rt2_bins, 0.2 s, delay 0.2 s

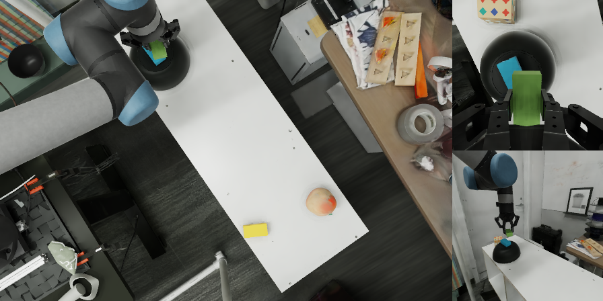R 611 203 157, 0 0 -100, 96 -29 0, 29. Camera 607 -137 1026, 2 4 -100, 86 -50 0

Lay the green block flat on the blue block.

0 128 128 128 128 128 128 255
